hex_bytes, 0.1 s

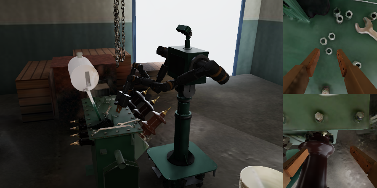R -133 795 2201, -27 96 -9, -31 0 95, 72. L -183 793 1785, -34 91 -21, -51 1 86, 28. Camera 838, 0 34 94, 100 0 0

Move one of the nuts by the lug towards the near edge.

8008008008008008000008047FF81082688B7CF9C6
